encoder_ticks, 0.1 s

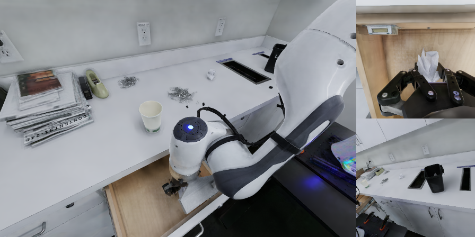R joints 56 56 7 -94 -10 148 71, 583 -302 -114, -2 3 -100, 100 -6 -2, 48. Camera 731 -171 448, -44 -56 -70, -82 57 6
2681,2683,2129,984,1931,3732,2851,48

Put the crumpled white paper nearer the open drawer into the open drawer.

2697,2718,2116,1015,1927,3752,2871,8
